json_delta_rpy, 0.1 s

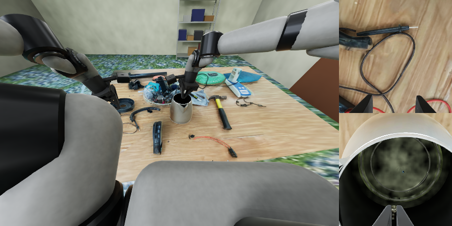R 478 -5 151, -4 17 -98, 97 26 0, 3. L 369 292 184, 11 -23 -97, -91 -42 0, 30. Base. Camera 64 59 449, 70 2 -71, 2 -100 -1

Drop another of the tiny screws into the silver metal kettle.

{"right": {"position": {"x": 1.7, "y": -0.7, "z": -1.2}, "rotation": {"roll": -0.3, "pitch": -0.3, "yaw": 0.4}, "grip": 0.00}}
